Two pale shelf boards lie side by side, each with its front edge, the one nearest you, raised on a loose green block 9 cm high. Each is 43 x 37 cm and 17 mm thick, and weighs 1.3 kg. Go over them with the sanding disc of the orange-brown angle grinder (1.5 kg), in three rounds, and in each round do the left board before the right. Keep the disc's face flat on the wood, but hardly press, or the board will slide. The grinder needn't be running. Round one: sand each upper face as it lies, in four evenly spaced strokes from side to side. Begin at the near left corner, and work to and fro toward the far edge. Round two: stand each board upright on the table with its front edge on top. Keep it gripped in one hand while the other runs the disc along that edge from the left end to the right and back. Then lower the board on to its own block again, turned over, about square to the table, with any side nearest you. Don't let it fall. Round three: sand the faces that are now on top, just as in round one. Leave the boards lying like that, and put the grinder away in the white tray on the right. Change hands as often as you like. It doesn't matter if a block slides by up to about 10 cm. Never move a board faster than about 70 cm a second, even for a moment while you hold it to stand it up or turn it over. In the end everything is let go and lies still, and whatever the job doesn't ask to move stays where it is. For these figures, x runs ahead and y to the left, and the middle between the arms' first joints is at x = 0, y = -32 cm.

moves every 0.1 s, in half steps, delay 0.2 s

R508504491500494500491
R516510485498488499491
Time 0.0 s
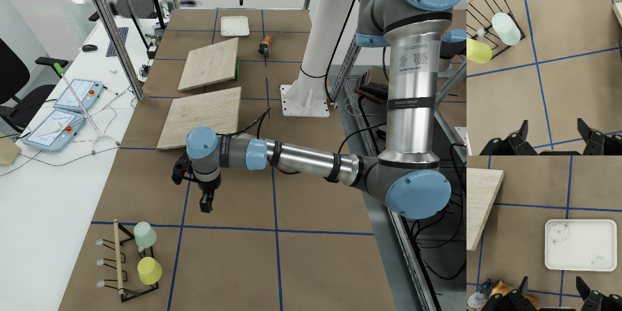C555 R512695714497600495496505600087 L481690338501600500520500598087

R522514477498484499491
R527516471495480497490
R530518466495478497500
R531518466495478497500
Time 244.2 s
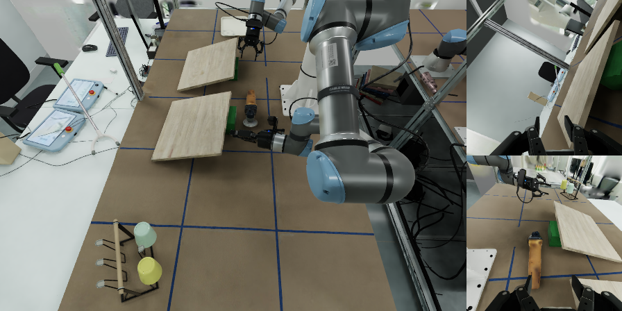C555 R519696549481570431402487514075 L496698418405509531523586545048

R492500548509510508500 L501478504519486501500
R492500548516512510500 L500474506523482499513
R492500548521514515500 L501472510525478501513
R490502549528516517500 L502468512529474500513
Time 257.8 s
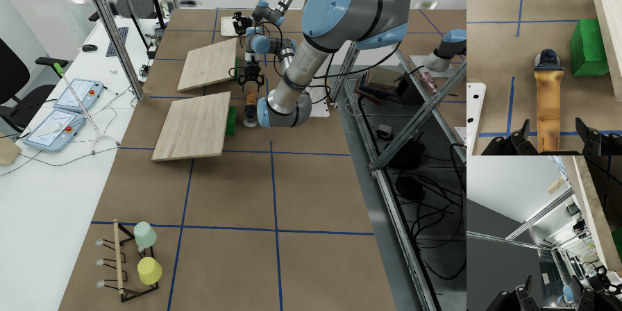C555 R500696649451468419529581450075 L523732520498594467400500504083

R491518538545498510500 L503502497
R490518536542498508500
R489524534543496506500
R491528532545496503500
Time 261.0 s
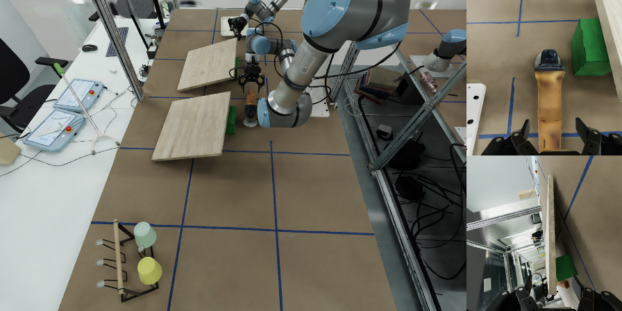C555 R496722659461510408530595498075 L524732519498594467400500504083

R497506497
R496506495
R496506495
R496506495
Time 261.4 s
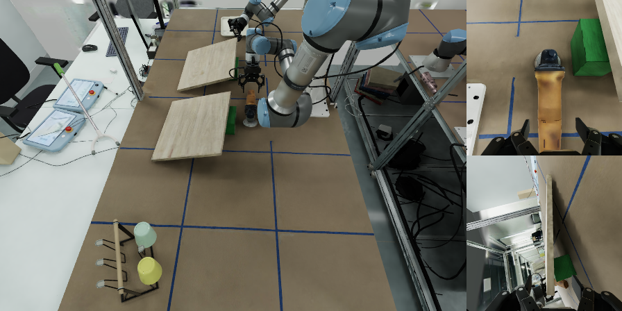C555 R496724659461510408530595498075 L524732519498594467400500504083

R496506495
R497506497499500498500
R497504497
R497502497
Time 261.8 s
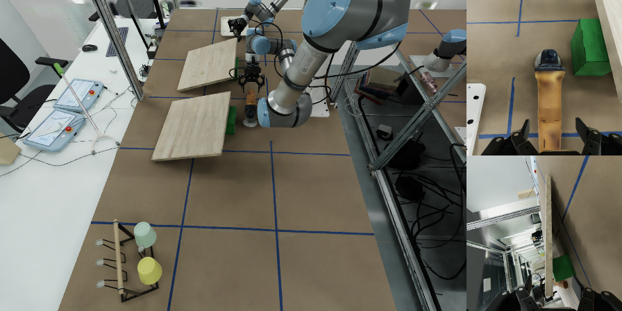C555 R496724659461510408530595498075 L524732519498594467400500504083

R497502497
R497500497
hold
hold
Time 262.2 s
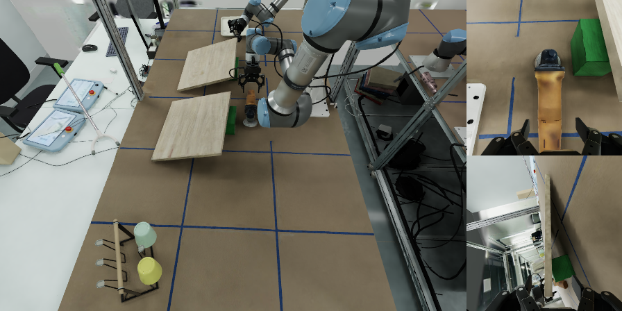C555 R496725658461511408531595498075 L524732519498594467400500504083

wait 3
L501512496499502498500
L500524492
L500534487499504498500
L500538485
L501542483
L501542483499504498500
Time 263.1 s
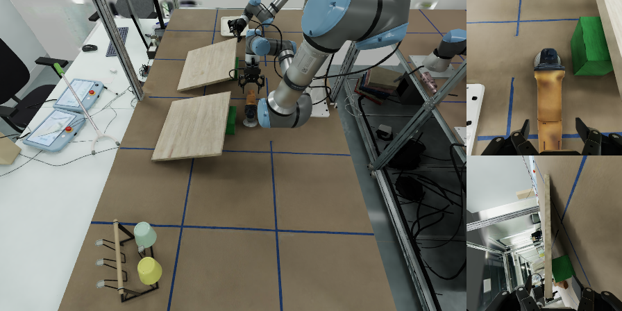C555 R495725658461511408531595498075 L523735518499594467400501505083

L501544483
L501542483
L502532487
L503530489499502498494
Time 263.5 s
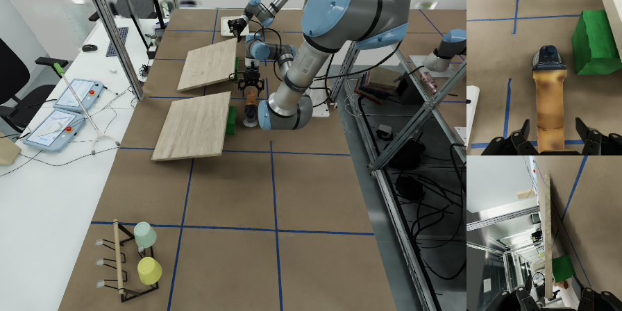C555 R495725658461511408531595498075 L523739517499594467400501506083

L501528489499502498494
L501528489499500498494
L501528489
L503528489
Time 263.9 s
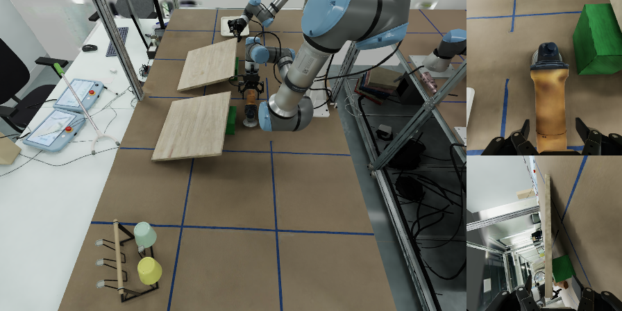C555 R496725658461510408531595498075 L523742515499594467400502507077

L501526489
L502522491
L502520493498500501493
L502518493498500501493
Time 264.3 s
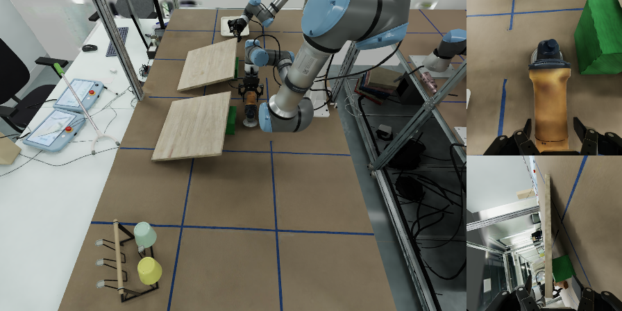C555 R496725658461511408531595498075 L523745514499594467400502507077

L502518493500502500493
L502516493
L502516493
L502514493
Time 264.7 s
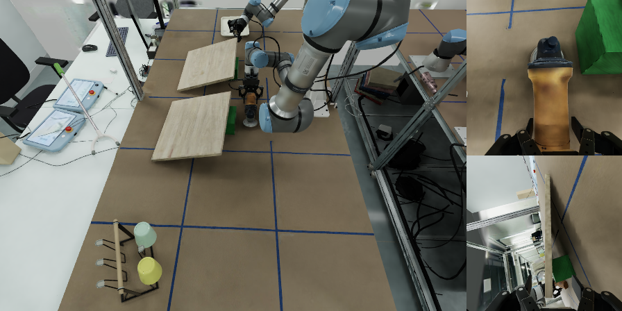C555 R496725658461511408531595498075 L523747514499594466400502507070

L503514495
L503512495
L503512495
L501512496
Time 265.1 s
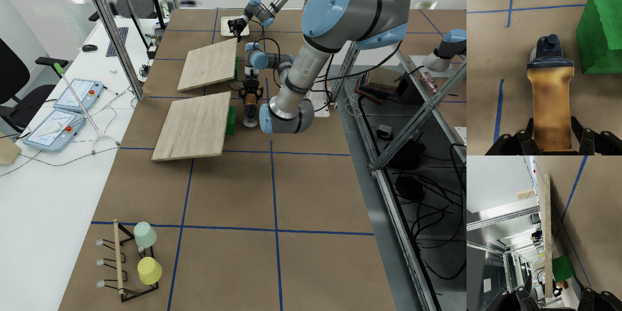C555 R496725658461510408531595498075 L523748513499594467400502508070

L501512496
L501510496
L501508496
L501504496
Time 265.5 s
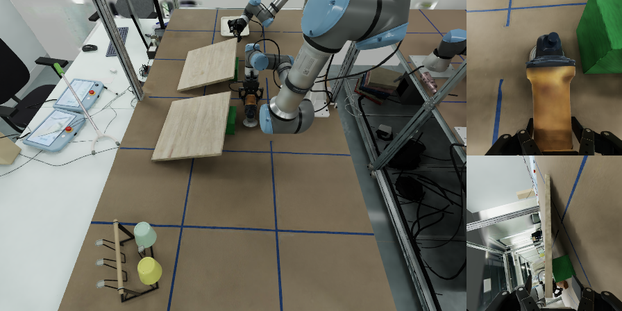C555 R496725658461510408531595498075 L523749513499594467400502508070

L501500498
L501498498498500501460
L502496499498500501460
L502494499498500501460
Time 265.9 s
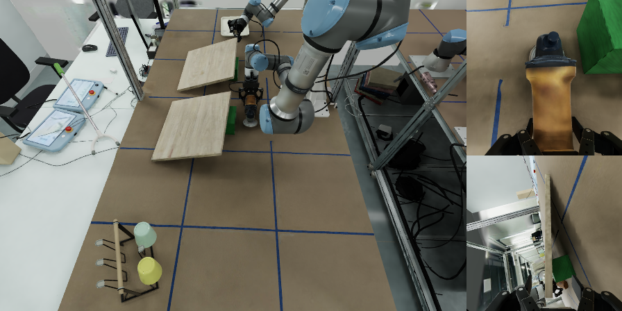C555 R496725658461510408531595498075 L523750513499594467400502508070

L501492502
L499490502500500500460
L499492502500500500460
L499492504502500499460
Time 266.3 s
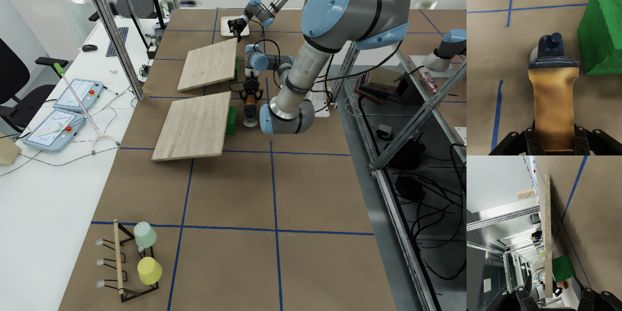C555 R496725658461511408531595498075 L524750512499594465400502508054

L499492504
L500492506
L497494505
L497496503
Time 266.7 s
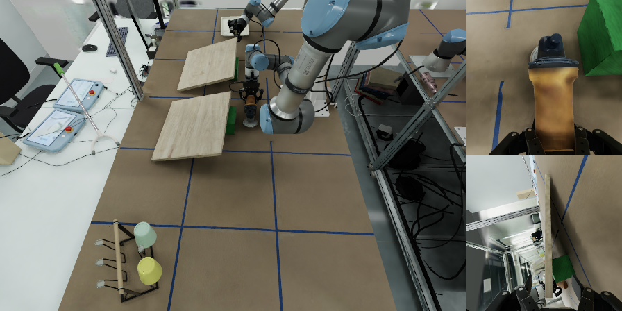C555 R496725658461511408531595498075 L524749512500594466400502508054

L496498501
hold
hold
hold
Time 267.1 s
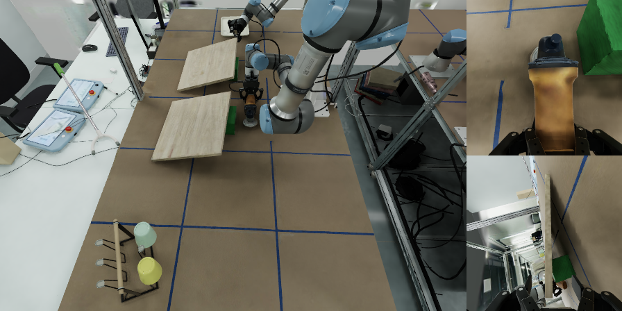C555 R496725658461511408531595498075 L523749512500594466400502508054

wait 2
R493500490500498500482
R488500481500498500482
R481500470500498500482
R481498472
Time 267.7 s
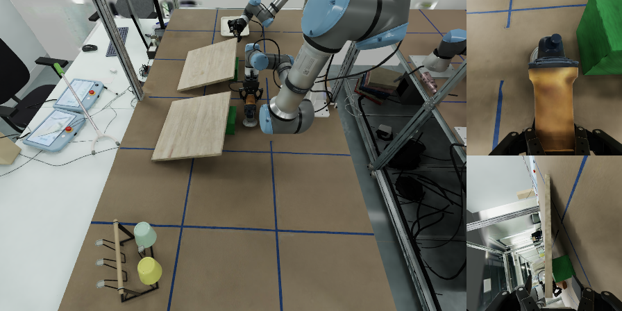C555 R495725658462511408531595498075 L523749513499594466400502508054

R480498468500500500490
R480498468
R480498466
R481498466
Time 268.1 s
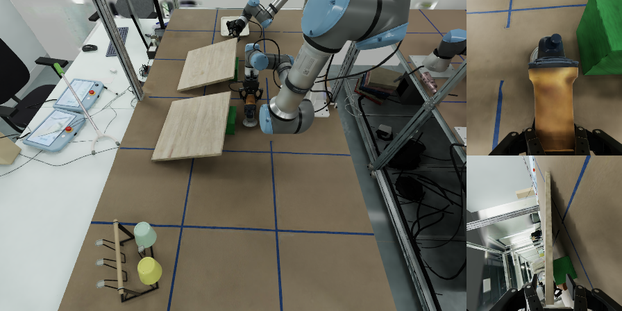C555 R493725654462511408531595498056 L523749513499594466400502508054

R482498468
R485498471
R488500472
R488500474
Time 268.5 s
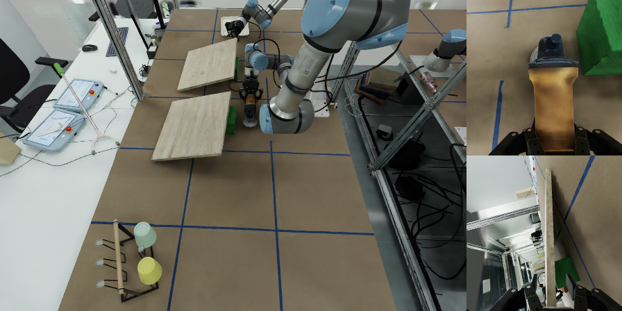C555 R491725651462511408531595498056 L523749512499594466400502508054

R491500476
R491500478
R492500480
R492500481
